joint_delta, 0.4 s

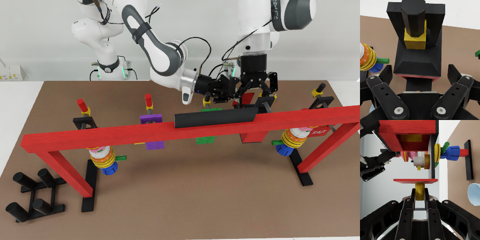R joints 22 17 25 -109 144 143 -68, 502 202 269, 39 92 -1, 0 -1 -100, 19. L joints -71 -12 41 -115 38 133 127, 610 213 332, 60 9 -80, 14 -99 -1, 85. Camera 1047 -42 876, -58 3 -81, 3 100 2

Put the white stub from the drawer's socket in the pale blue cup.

R500500500500500500499481 L463586568650219254597453
